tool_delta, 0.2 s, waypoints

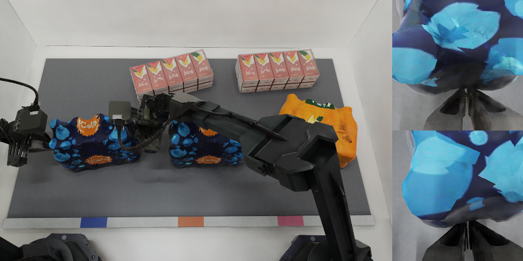R -146 754 333, -50 86 -1, -7 -3 100, 0. L -376 752 297, 50 87 3, 6 0 -100, 0. Camera 852, 1 91 42, 100 -1 0

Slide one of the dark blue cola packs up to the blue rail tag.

R531412509505502495500 L514545508494504504500
